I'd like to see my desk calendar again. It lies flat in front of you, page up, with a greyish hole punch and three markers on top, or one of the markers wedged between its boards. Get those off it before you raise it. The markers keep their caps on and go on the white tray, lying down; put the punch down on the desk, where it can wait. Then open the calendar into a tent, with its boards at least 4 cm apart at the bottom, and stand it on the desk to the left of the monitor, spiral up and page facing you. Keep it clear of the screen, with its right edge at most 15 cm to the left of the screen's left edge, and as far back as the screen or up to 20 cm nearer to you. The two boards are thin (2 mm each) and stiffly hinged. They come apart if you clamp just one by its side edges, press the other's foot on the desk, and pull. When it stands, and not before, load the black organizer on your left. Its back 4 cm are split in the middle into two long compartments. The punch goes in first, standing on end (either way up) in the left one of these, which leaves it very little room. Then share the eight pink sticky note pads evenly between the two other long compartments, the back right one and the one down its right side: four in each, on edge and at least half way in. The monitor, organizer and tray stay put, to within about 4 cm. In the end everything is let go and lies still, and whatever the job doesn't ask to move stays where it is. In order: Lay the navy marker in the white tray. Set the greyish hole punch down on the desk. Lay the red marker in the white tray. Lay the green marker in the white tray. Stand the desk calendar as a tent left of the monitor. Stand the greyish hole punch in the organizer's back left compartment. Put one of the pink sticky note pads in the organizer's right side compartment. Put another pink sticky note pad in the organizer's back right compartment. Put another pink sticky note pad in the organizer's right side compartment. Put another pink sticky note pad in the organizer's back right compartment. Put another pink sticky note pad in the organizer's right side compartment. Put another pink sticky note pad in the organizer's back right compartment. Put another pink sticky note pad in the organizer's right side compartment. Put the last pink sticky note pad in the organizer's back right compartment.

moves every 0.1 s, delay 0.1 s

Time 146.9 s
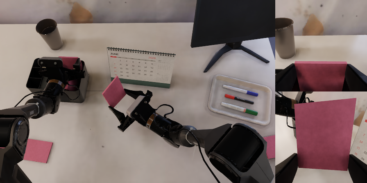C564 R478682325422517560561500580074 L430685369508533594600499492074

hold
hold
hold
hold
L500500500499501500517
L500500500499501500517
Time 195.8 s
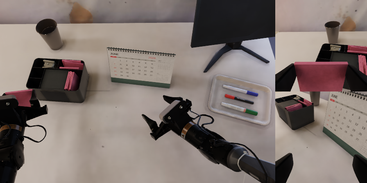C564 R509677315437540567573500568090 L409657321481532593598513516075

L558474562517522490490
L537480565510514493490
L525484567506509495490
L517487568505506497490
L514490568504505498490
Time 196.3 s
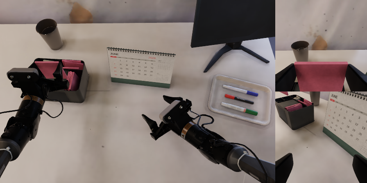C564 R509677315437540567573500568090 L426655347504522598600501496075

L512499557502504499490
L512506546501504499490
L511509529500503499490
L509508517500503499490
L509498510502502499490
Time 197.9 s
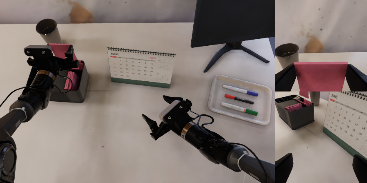C564 R509677315437540567573500568090 L429662367508525597600499492075

hold
L500505500500500501490
L500511500
L500518500500500502490
L500525499
L499527498
L498526498
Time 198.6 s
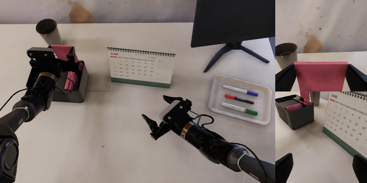C564 R509677315437540567573500568090 L430666367509523597600500491075

L498528498
L498530498
L498533498
L498534498
L498530498
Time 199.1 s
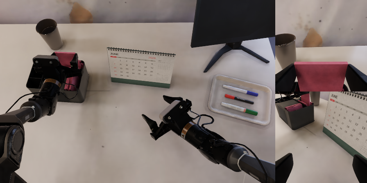C564 R509677315437540567573500568090 L430676367509523597600500491075

L498526498
L498518497
L498512497
L497508497
L497507497
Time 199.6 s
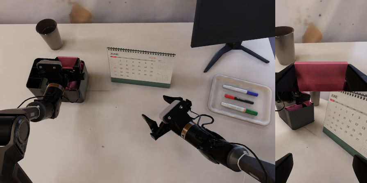C564 R509677315437540567573500568090 L430682367509523597600500491075

L497507497
L497507497
L498506498
L498503499
hold
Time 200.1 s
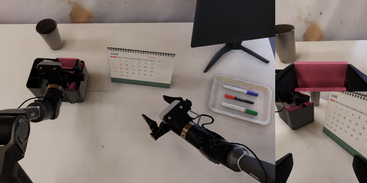C564 R509677315437540567573500568090 L430684367508524597600500491075

hold
hold
L500501500500500501516
L500500500500500501516
L500500500500500500510
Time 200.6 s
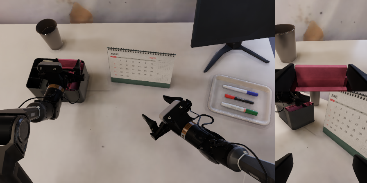C564 R509677315437540567573500568090 L430684367508524597600501492084

hold
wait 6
L500495496
L500489493
L499476484
L499465477499501500500
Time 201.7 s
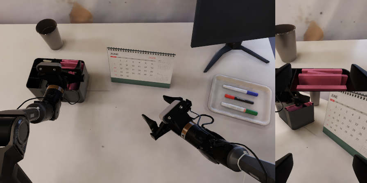C564 R509677315437540567573500568090 L430682365508524597600501492089

L499465465
L498470455497501500500
L497479446497500500500
L497484442497500500500
L497487443
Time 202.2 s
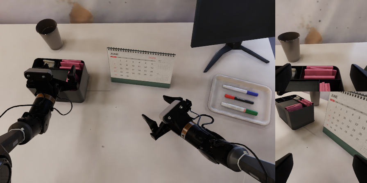C564 R509677315437540567573500568090 L429669349509524597600500491089

L498489445500500500500
L498492459
L498495471
L498497485
L498499492
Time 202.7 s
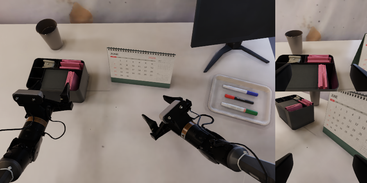C564 R509677315437540567573500568090 L429664331509523597600500490089

L498501497
L498501498
L498501498
L498501498
L499501499
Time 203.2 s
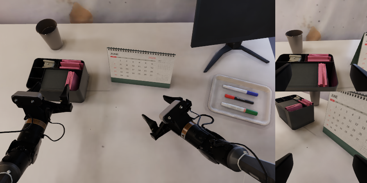C564 R509677315437540567573500568090 L429664330509524597600500490089

hold
hold
hold
hold
hold
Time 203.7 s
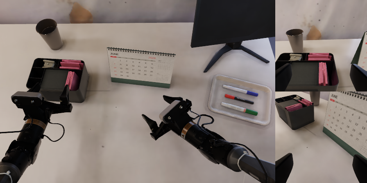C564 R509677315437540567573500568090 L428664329509524597600500491089

hold
hold
hold
hold
hold
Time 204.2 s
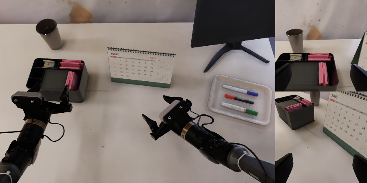C564 R509677315437540567573500568090 L428664329509524597600500491089

hold
hold
hold
hold
hold
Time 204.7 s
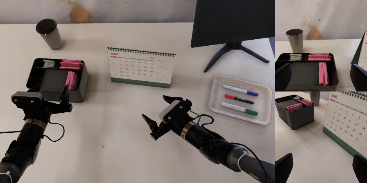C564 R509677315437540567573500568090 L428664329509524597600500491089

done
